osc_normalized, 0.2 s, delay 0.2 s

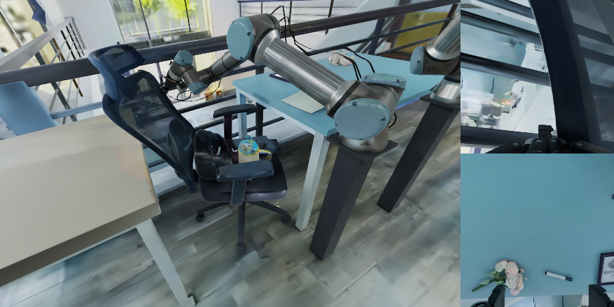R 369 -372 425, 46 1 -89, 3 100 2, 87. L 884 783 53, 72 26 -64, -35 94 -1, 0. Camera -342 996 459, 72 -35 -60, -48 -88 -7

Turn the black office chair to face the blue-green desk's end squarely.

[0.000, 0.000, 0.000, 0.000, 0.000, 0.000, -1.00, -0.025, 0.066, -0.004, 0.000, -0.001, 0.032, 1.00]
